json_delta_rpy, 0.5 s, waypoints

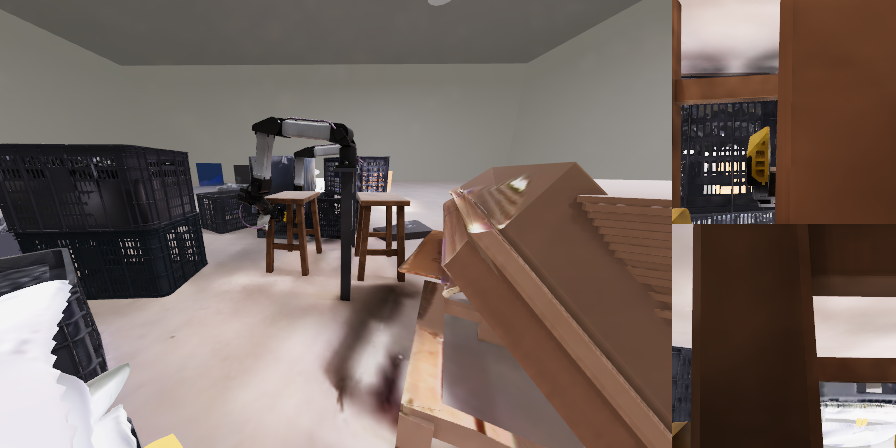R 386 -165 213, 7 75 -66, -100 6 -4, 66. L 392 85 288, -3 -76 -65, 100 -7 3, 67. Camera -48 1111 545, 11 -96 -26, -99 -11 0

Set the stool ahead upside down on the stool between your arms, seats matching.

{"right": {"position": {"x": 4.2, "y": 0.2, "z": 1.2}, "rotation": {"roll": -0.6, "pitch": -0.7, "yaw": 0.0}, "grip": 0.56}, "left": {"position": {"x": 6.9, "y": 2.5, "z": -3.0}, "rotation": {"roll": 1.3, "pitch": -1.4, "yaw": 0.5}, "grip": 0.56}}
